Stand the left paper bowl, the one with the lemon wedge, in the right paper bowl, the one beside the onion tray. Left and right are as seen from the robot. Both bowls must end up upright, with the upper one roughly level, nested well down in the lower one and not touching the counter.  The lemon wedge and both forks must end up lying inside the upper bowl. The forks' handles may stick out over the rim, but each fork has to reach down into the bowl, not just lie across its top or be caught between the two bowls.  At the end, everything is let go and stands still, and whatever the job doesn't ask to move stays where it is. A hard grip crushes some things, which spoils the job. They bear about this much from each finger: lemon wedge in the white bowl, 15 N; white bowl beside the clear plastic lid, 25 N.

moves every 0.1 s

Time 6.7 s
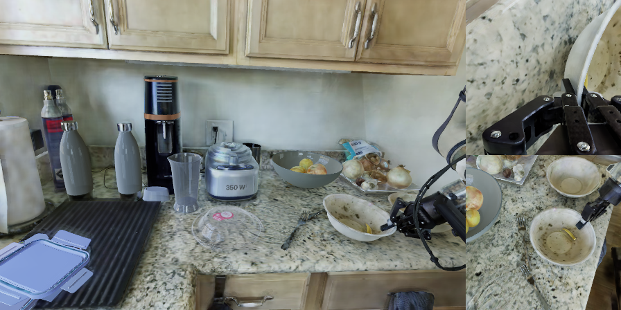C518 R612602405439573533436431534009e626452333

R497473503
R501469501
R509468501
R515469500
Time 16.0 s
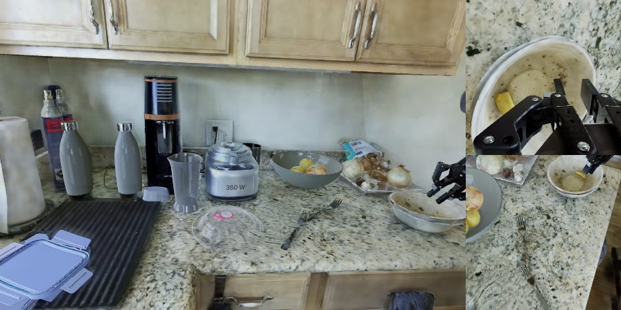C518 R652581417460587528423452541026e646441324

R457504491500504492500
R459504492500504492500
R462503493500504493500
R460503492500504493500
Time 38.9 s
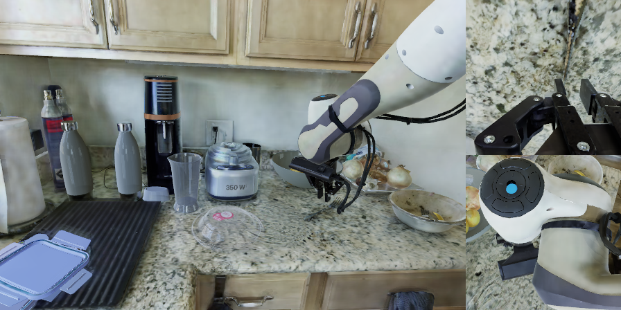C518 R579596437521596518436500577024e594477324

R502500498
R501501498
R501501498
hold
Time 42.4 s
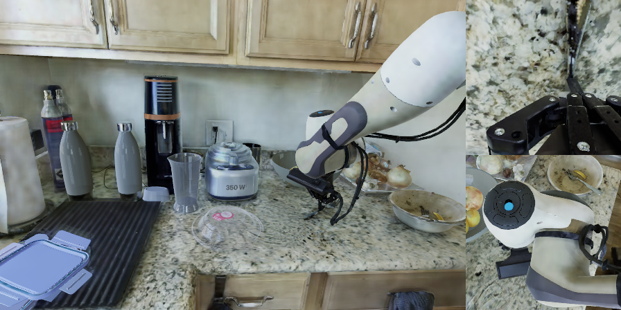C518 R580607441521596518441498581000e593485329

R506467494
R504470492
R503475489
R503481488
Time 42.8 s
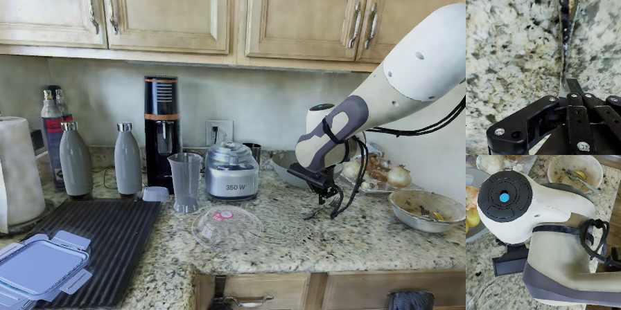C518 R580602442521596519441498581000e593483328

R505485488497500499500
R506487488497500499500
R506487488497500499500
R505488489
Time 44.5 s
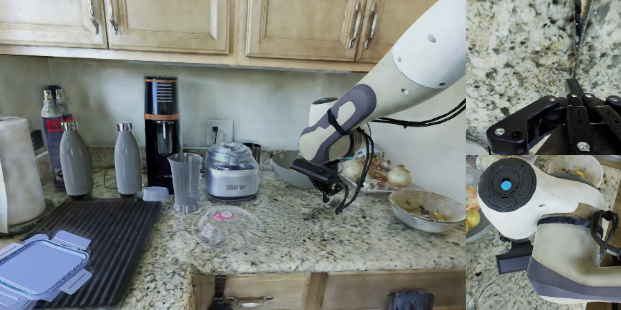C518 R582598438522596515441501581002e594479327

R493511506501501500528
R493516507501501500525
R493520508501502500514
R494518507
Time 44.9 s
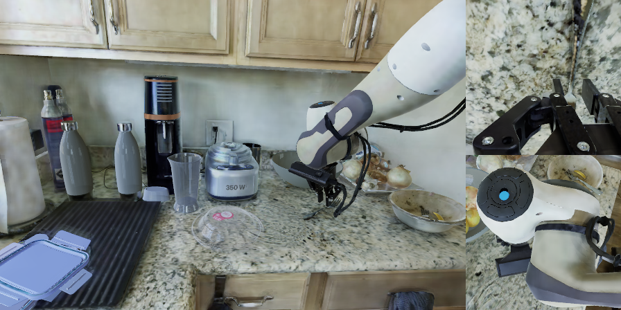C518 R581601439524596516440501580028e593481327

R496518507501503501500
R496516506501503502500
R496515506501503502500
R495512505501503503500
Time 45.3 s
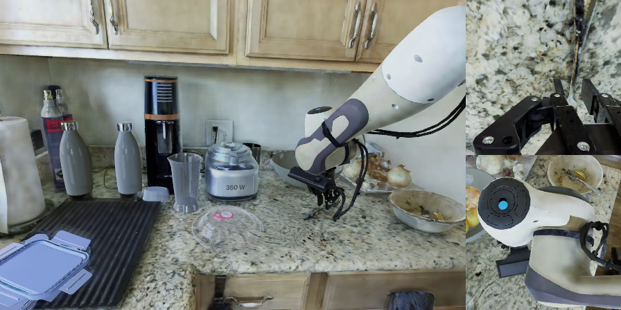C518 R582605440525596516440502580027e592484329

R495512504501503503500
R495513504501503503500
R496514504501503503500
R496513504501503503500
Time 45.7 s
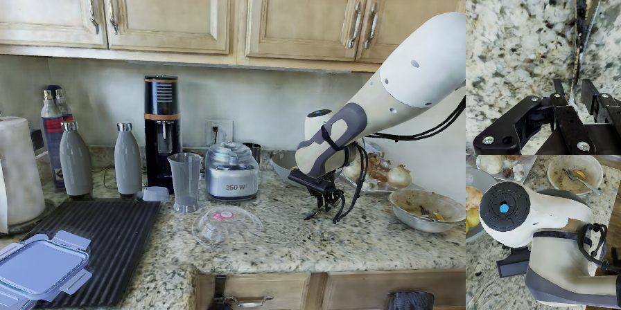C518 R583607440525595516440502580027e592486329

R495511504501503503500
R494508503500503503500
R493506503500503504500
R493505502500503504500
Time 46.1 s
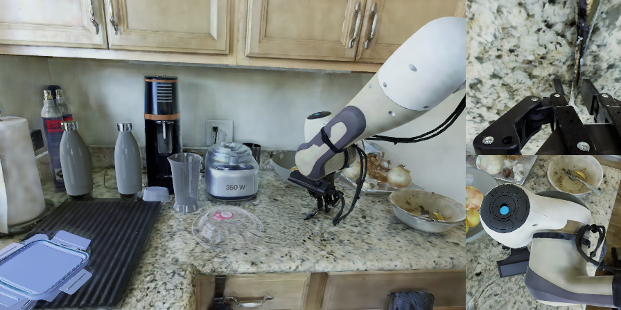C518 R583608441525595516440502580027e592487330

R494505502500503503500
R495504501500502503500
R497503501
R498502501
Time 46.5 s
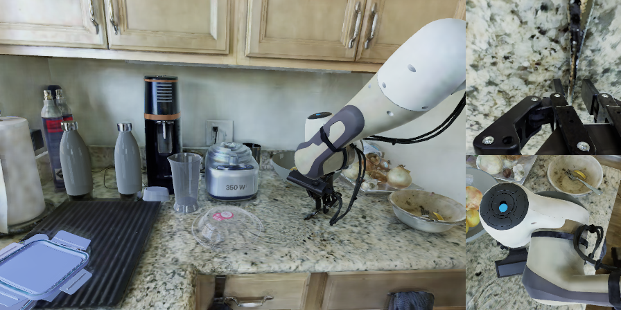C518 R581609441523596515442500581027e592487331

hold
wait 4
R501501499
R501502498
R501502498500500499472
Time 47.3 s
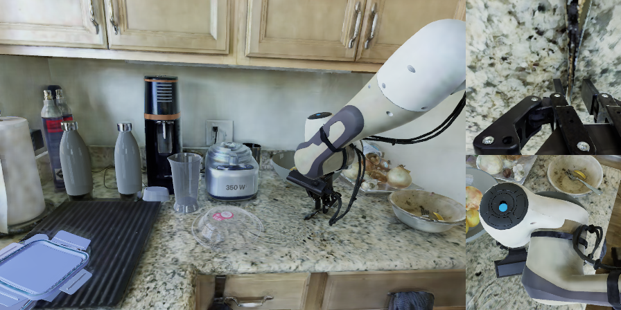C518 R581609441522596516442500582025e592487331

R501502498500500499472
R501502498500500499476
R502502497500500499487
R502502497500500499493
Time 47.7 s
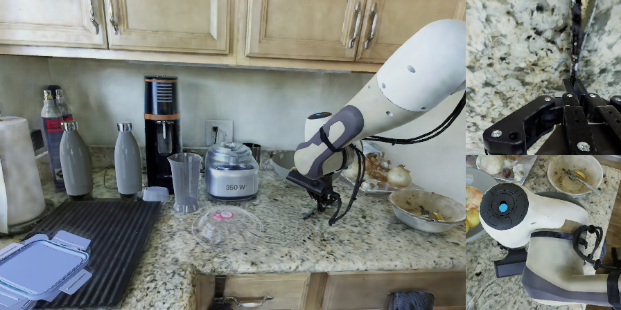C518 R581609441522596516442500582007e592487331

R502502497500500499493
R502502497500500499493
R502502497
R502502497
R502502497
R502502497
R502502497
R502502497
R502502497
R502502498
R502502498
R502502498
R502502498
R503502498
R503502498
R503502498
R503502498
R503502498
R503502498
R503496498
R503489498
R504482497
R505475498
R507468499
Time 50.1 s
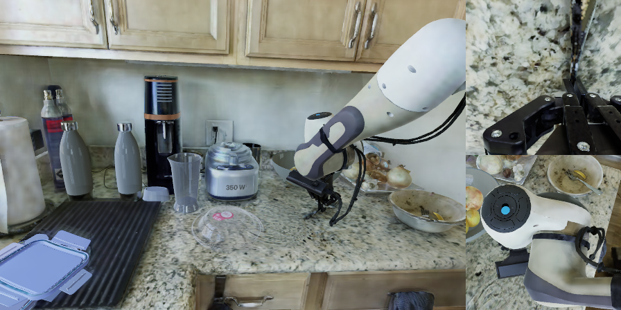C518 R581608441523596517442500581007e592487330

R509462499
R507466497
R506471495
R504477494497500501493
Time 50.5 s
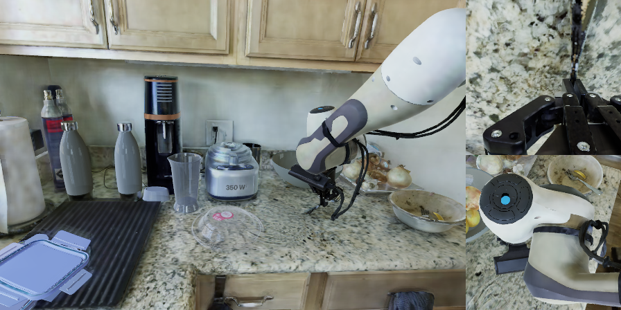C518 R583604442523596518443498582007e592484328

R504481495
R503482496
R503482496
R502484497
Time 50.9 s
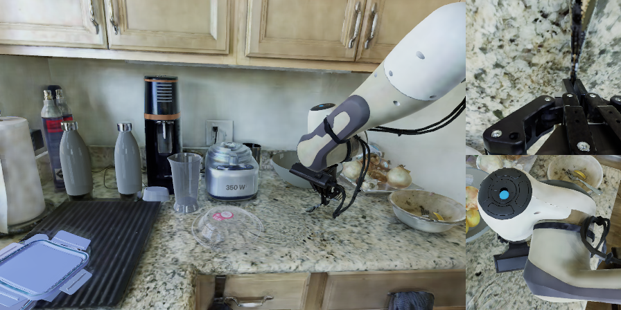C518 R583601441524596517443500582007e593483328

R501488497
R500493498
hold
R500502500
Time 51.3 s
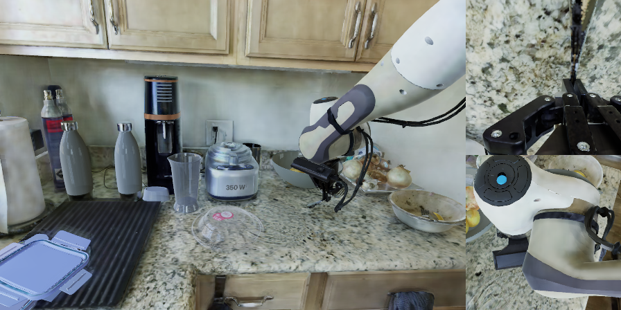C518 R583598440522596516443500582007e594479328

R500504501
R500504502
R499503502
R499503503
R499503503
R499503503
R499503503
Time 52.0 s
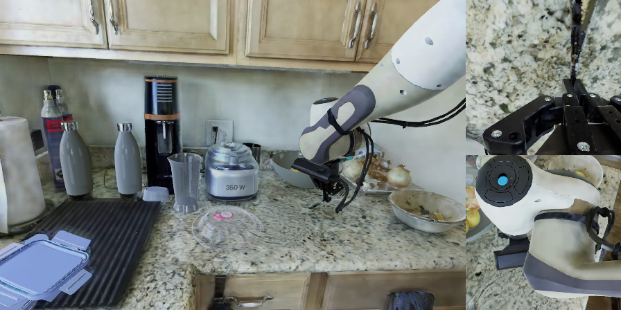C518 R584598440523596515443501582007e594480328

R499502503
R498502503
R497501503
R497500503
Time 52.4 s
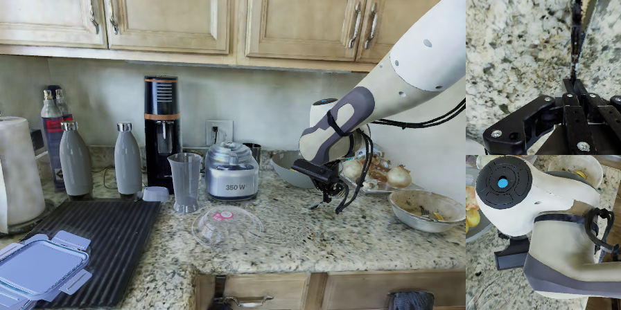C518 R584599440523596515442501582007e594480328

R498500503
R499500502
hold
hold
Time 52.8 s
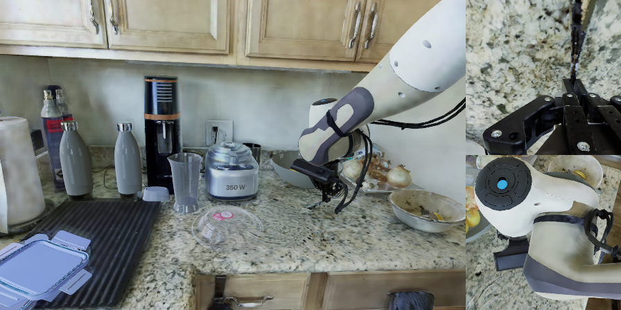C518 R583599440523596516442500581007e594480328

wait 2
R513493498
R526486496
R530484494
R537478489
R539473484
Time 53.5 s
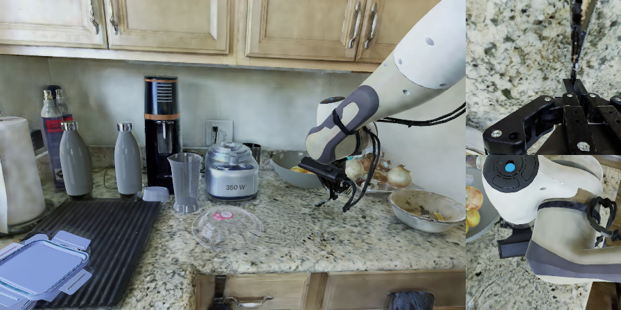C518 R592596442524595517443500582007e595478328

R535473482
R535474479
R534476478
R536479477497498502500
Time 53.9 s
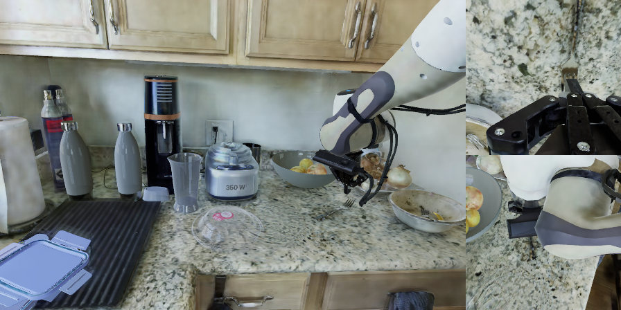C518 R601590441524596517444499583000e598472326

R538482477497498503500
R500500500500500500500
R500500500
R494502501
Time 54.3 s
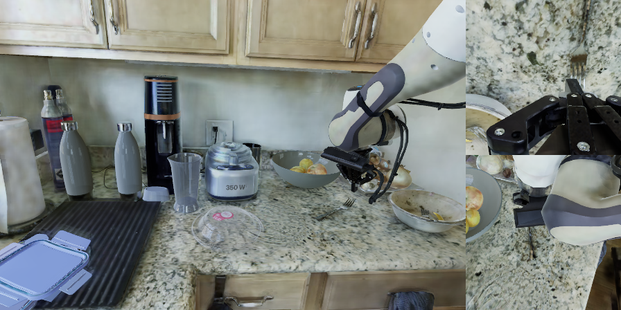C518 R605588440522596517443498582000e600468326

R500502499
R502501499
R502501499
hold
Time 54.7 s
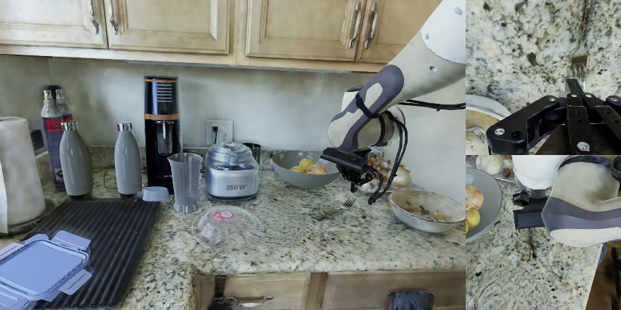C518 R605589440523596517443499582000e600469326

hold
hold
hold
hold
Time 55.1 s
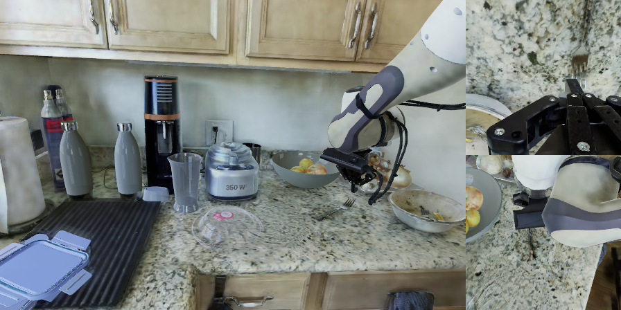C518 R606589440524596517444499583000e600469326

hold
R487509498496499505528
R475518498492499510528
R467524498489499514524
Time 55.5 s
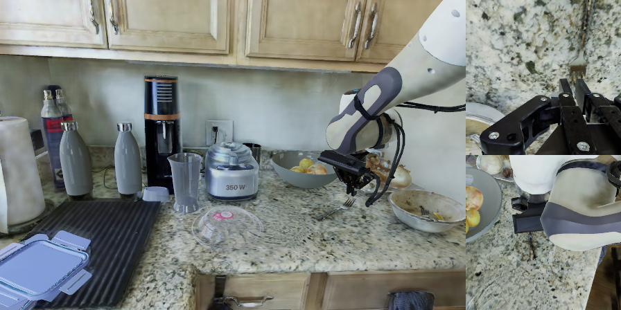C518 R602592440520597515443499582018e601470328

R464525499486499516514
R472525501489498513500
R480526503492498510500
R487521502495498506500
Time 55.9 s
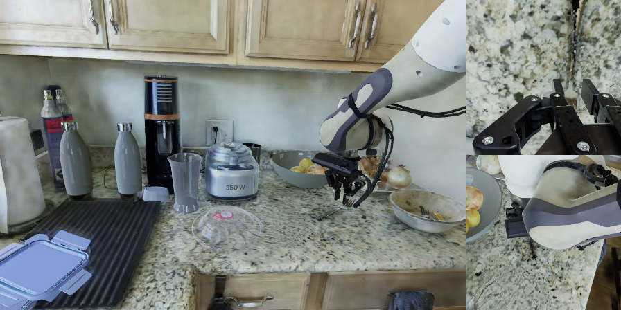C518 R596598440510599507443500582028e604472335

R492522500496498504500
R494520500497498503500
R495518501498498503500
R496513502498499503500
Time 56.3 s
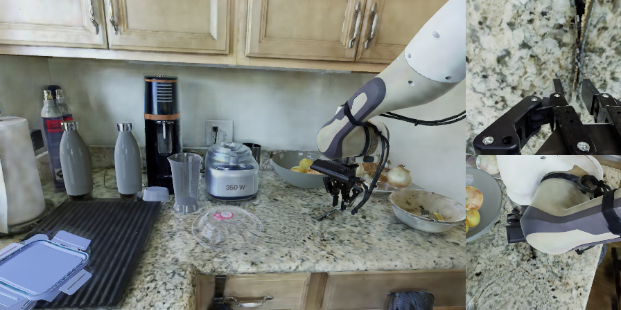C518 R595605439510599505443502582028e603476337

R496511503499499503500
R496510504499499503500
R496510504499499503500
R496511504499498503500
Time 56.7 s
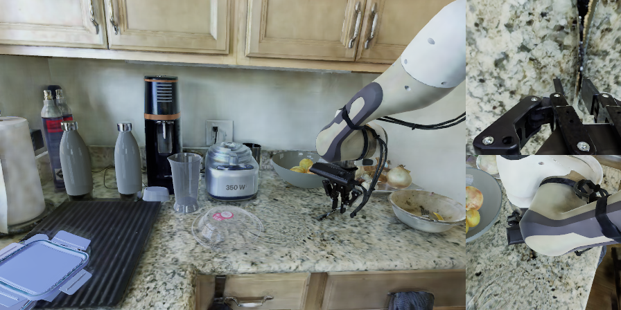C518 R595608439510599504443502582028e602477338

R496511504500498503500
R496511503500498503500
R496508503500499503500
R496505503500499503500
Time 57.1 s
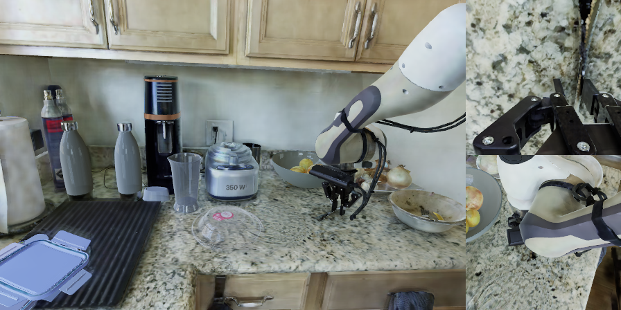C518 R595609439510599504443502582028e602479339

R500500500500500500500
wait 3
R498500501500499501500
R495500503500499503500
R494500505500498504500
R494501504500498504500
R495501504500498504500
R496501502500498503500
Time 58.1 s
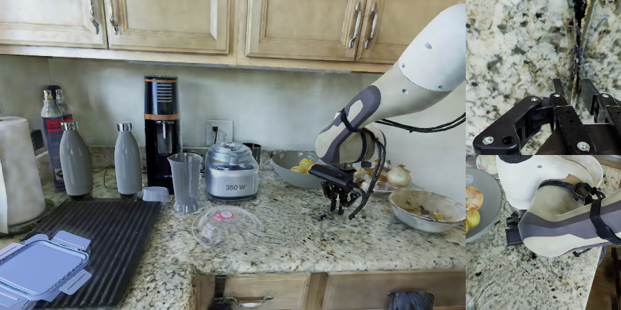C518 R594609440509600504443501582028e603479339

R496501502500499503500
R497501501499499503472
R497501501499499503472
R497501500499499503476
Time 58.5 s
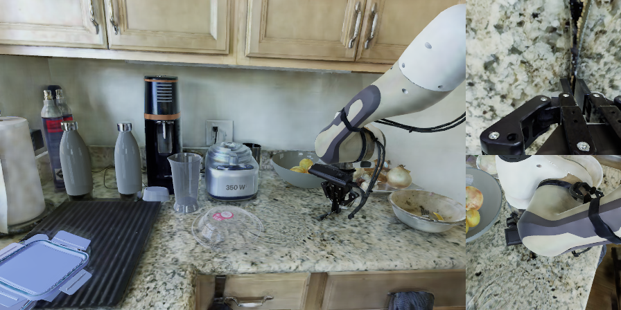C518 R593609441507600505442501582010e603479340

R499501499499499502487
R499501498499499501493
R499501497499500501493
R499501497499500500493
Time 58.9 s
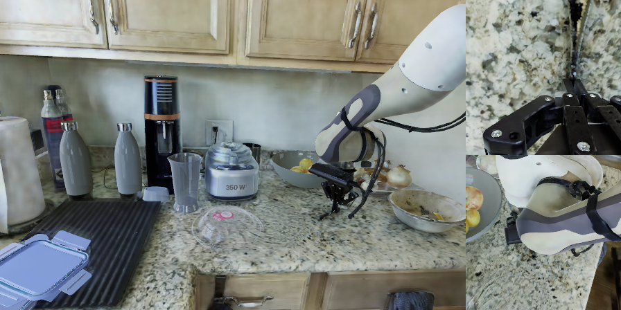C518 R593609441506600504442500581007e603479340

R499501497
R499501497
R499501497
R499501497
R499501497
R500501497
R500501497
R500501498
R500501498
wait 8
R501493499
R501485499
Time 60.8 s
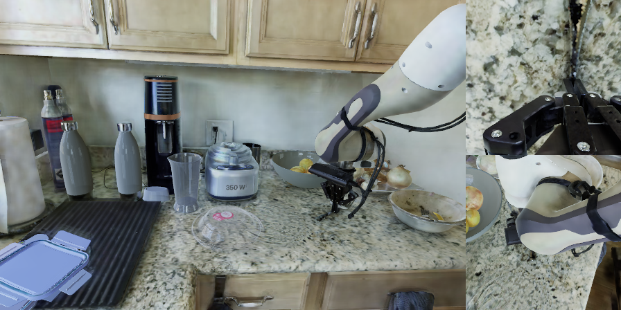C518 R593609440506600504442500581007e603479340

R503477499
R505469501
R512462502
R519457501
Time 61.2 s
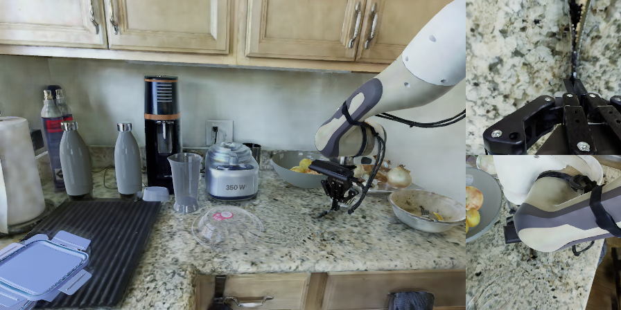C518 R593606440505600502442501581007e604476339

R528457498
R534458494
R538460492
R540461491
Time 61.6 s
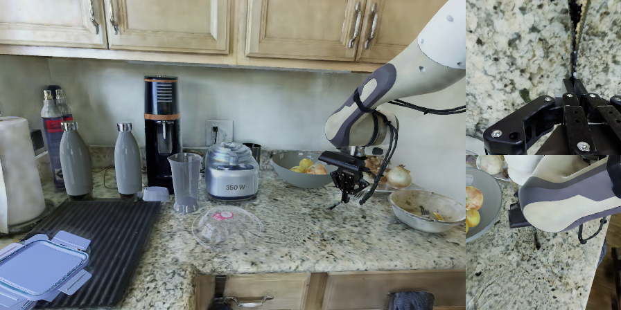C518 R600598439505600502443501582007e607470337

R540463490
R539465490
R539469490501499501493
R540472491501499502493
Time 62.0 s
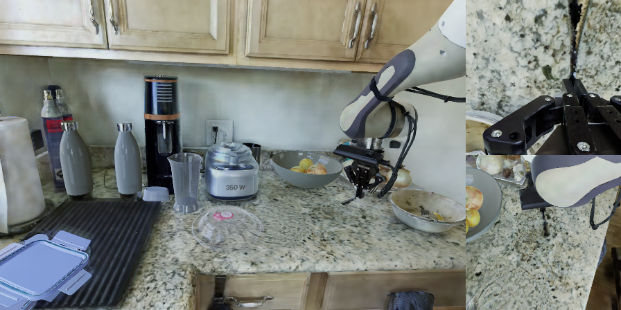C518 R610592436505600501443502582007e612463335

R542476491500499504493
R543479492499499506493e534473499
R547482492497499508493e538475503
R549484491496500509493
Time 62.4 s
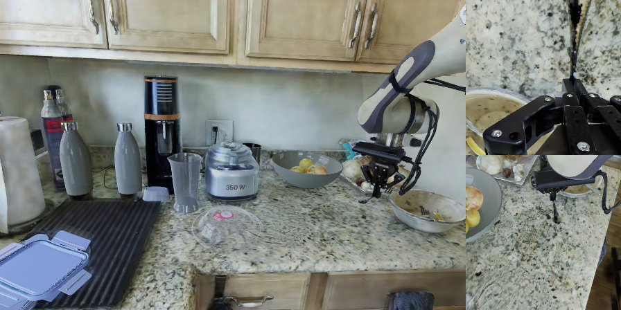C518 R623589433501600497442503581007e618458335

R535485494498500508493
R533486494498500509493
R532488493498500510493
R534491493497500510493
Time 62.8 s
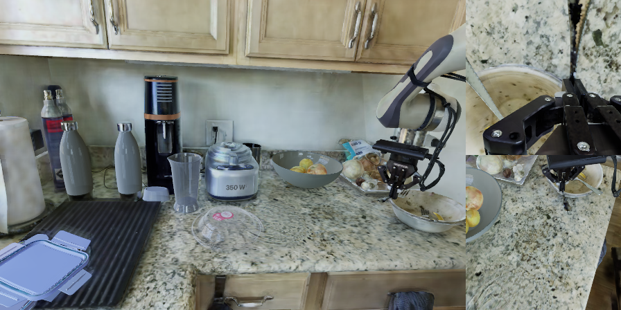C518 R634589430493599491442503581007e626456338

R538494494497500510493
R535499495497500509493
R530503497498501509493
R520502500499501506493
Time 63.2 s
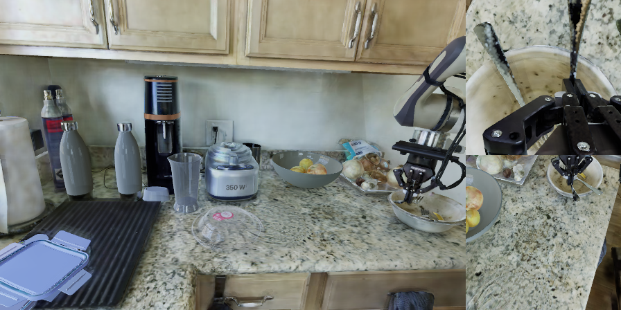C518 R643590427484598486442502581007e631456341

R516506502500500505493
R513508504500500503493
R513510505500500502493
R514510507500501502493
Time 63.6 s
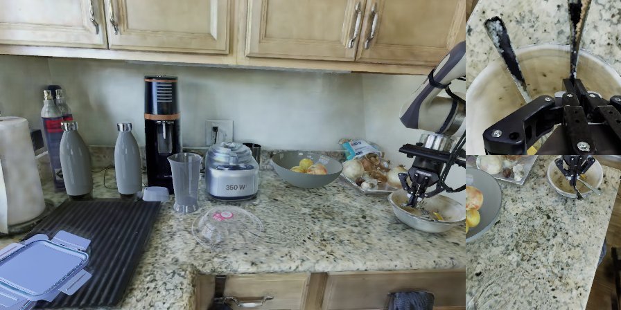C518 R645593425479597484441501581007e634456343

R513507509
R512506511
R511506511
R509506511
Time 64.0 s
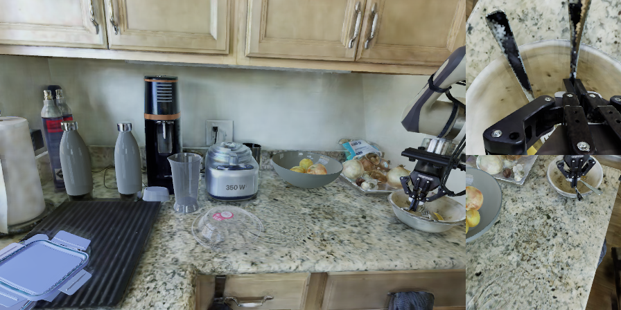C518 R646596424477596483442501581007e634458346

R510507511501500499493
R510505512
R510503513
R510500513
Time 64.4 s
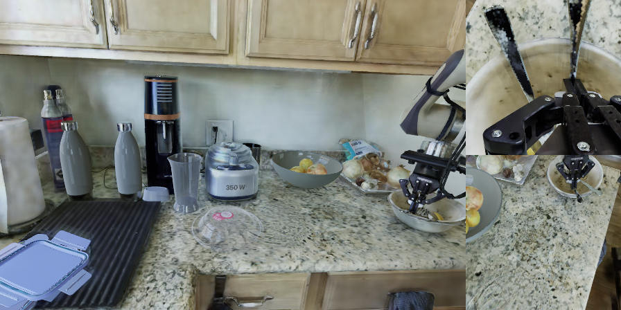C518 R646598424477596482441501581007e634459347

R509499512
R509498511
R509498511
R508499510
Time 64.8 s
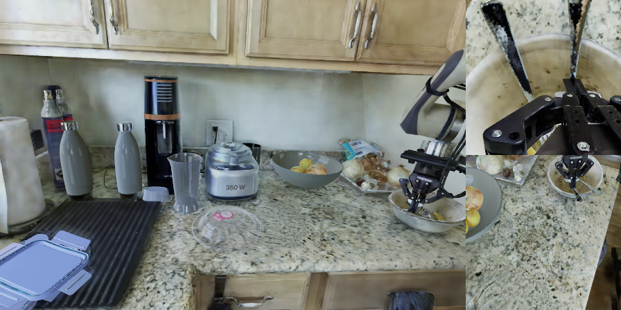C518 R647598426477596483441501581007e634460347

R507499507502501499514
R505500504501500499511
R503500502501500499510
hold
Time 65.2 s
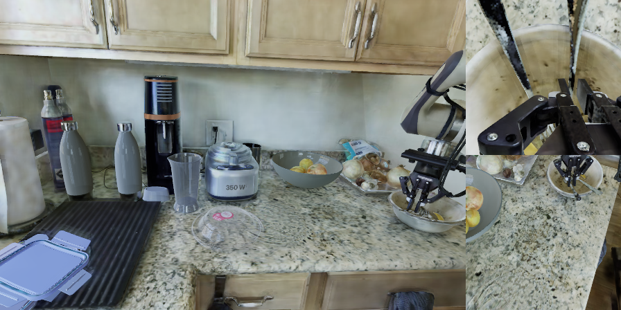C518 R649598427477596484442500581017e634460348

hold
hold
hold
hold
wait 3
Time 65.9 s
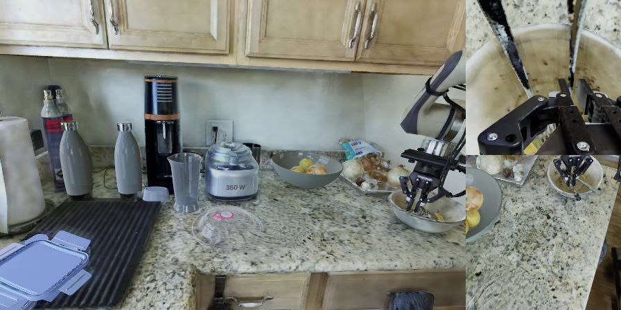C518 R649598427478596484442500581017e634461348

hold
R501500498
R501500498
R500499498
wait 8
R502487501
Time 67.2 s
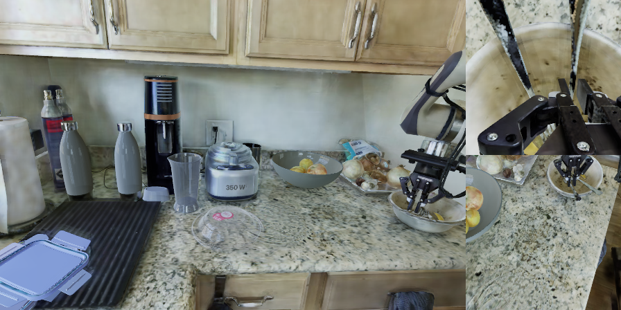C518 R649598427479596484442500581017e634460348

R505476503
R505467503501500499500
R505463501501500498500
R503462495502500494500
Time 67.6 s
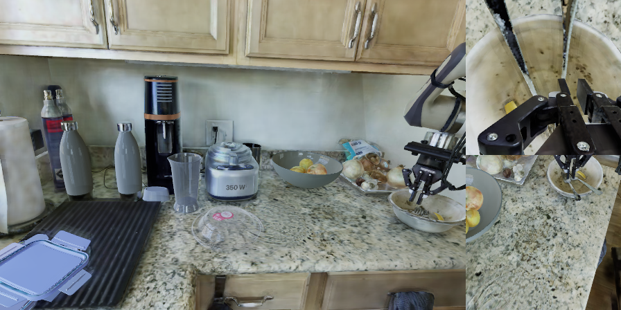C518 R651590430480597488442498581017e634457344

R502463491503500491500
R502463487506501488540
R502464486508501486540
R502466484508501487540
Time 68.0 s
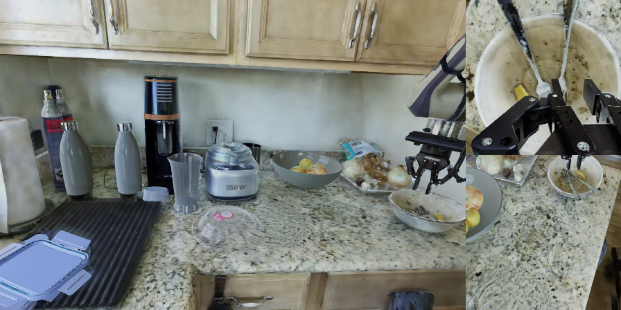C518 R652580429492600495441500581036e634450335

R502468484507501488540
R501477487505501493540
R501486491503501496538
R502492495501501498528
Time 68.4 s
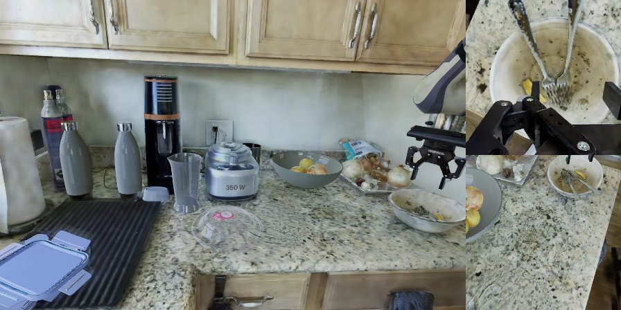C518 R652574425499600500442500581075e637444327

R505495499501501498518
R504496501500500498509
R503496502
R502496502
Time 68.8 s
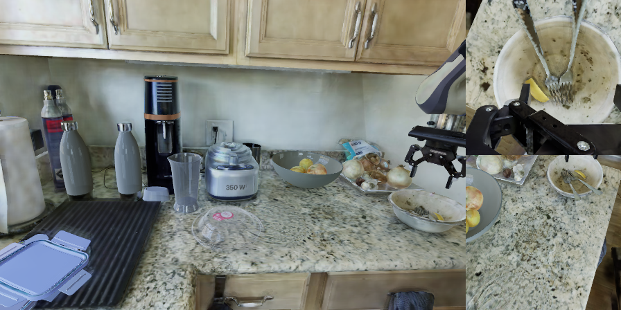C518 R653574425500600500442500581089e637444327

R501496502
R500497502
R500498502
hold
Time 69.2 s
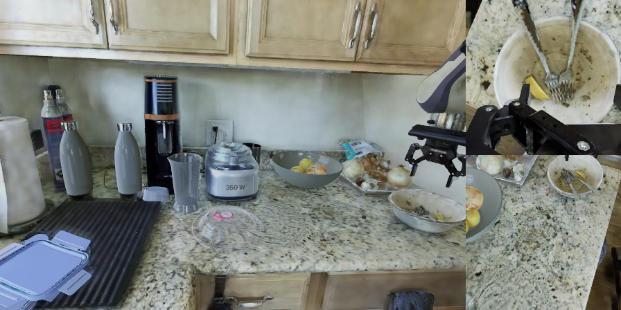C518 R653573425500600500442500581089e638443326

hold
hold
hold
hold
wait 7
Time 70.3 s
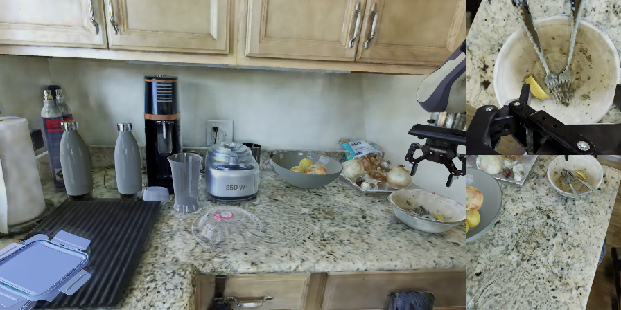C518 R653573425500600500442500581089e638443326

hold
hold
hold
hold
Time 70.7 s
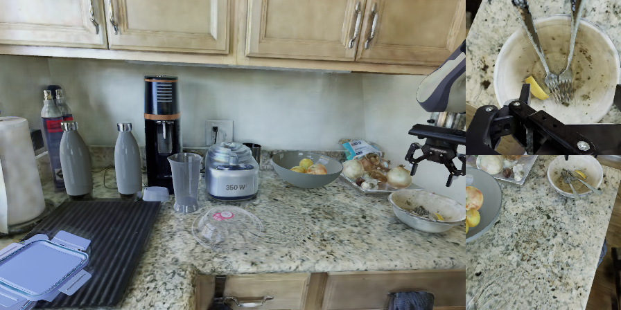C518 R653573425500600500442500581089e638443326

done
